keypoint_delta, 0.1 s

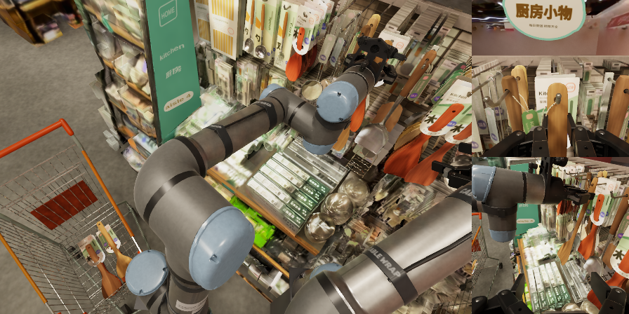R 445 468 315, -44 53 72, 86 1 51, 88. L 397 470 633, 61 21 76, 78 0 -63, 27. Camera 1884, 1 84 55, 100 -1 0

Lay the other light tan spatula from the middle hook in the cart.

R500500500 L493477492473531510515531476
